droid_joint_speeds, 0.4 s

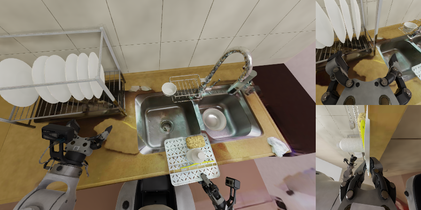R joints -126 -95 116 -78 23 -53 70, 144 -216 4, 88 47 0, 0 0 -100, 6. L joints 127 -66 -90 -136 73 7 -12, 357 239 212, 95 -16 -25, -16 -99 -1, 121. Camera 235 13 637, 41 -4 -91, -3 -100 3

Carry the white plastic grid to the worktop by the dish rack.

[-0.03, -0.01, 0.00, -0.05, 0.00, 0.02, -0.01, 1.00, 0.00, 0.00, 0.00, 0.00, 0.00, 0.00, 0.00, 0.00]
